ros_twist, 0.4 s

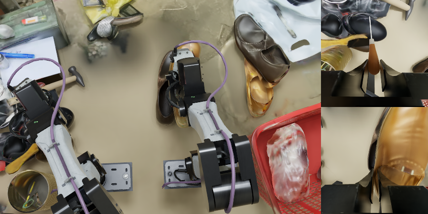R 239 -89 189, 53 23 -81, 16 -97 -17, 8. L 160 255 226, 35 30 -89, 65 -76 1, 26. Camera -80 -31 1245, 26 -1 -97, -5 -100 0

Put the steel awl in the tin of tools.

right_twist: {linear: {x: 0.000, y: 0.031, z: 0.007}, angular: {x: -0.07, y: -0.02, z: 0.36}}
right_gripper: {position: 0.000}
left_twist: {linear: {x: -0.082, y: 0.064, z: 0.049}, angular: {x: -0.15, y: 0.22, z: 0.22}}
left_gripper: {position: 0.000}
